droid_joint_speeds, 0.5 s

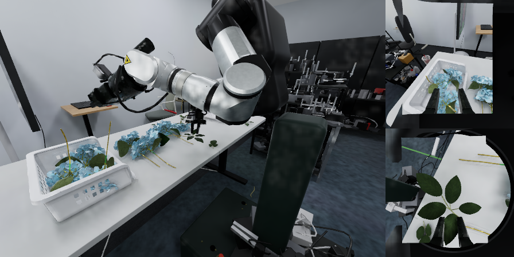R joints -64 -28 71 -92 -68 60 -132, 225 70 112, -21 42 -88, 90 43 -1, 22. L joints 22 27 42 -136 38 47 80, 288 506 338, 83 32 -47, 32 -94 -8, 35. Camera -301 685 451, 62 -70 -37, -75 -66 0

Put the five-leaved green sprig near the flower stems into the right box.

[-0.03, -0.09, -0.04, -0.13, -0.04, 0.05, 0.04, 1.00, -0.17, 0.64, 0.31, 0.18, 0.56, 0.65, -0.30, 0.60]
